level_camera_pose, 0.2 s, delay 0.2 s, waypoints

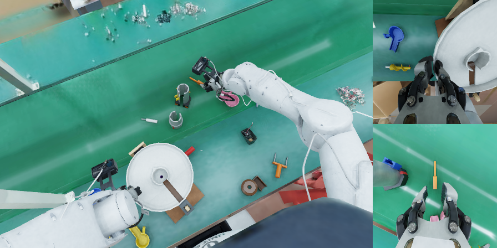R 80 880 500, -51 77 38, 57 -3 82, 34. L -185 759 27, -9 97 24, 89 -3 46, 4. Camera 910, 0 95 33, 100 0 0
R520720375449577538557497582034 L454690257491597524589497546004

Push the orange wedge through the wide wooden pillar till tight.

R520721375449577539557497582034 L454690256492597523589497546000
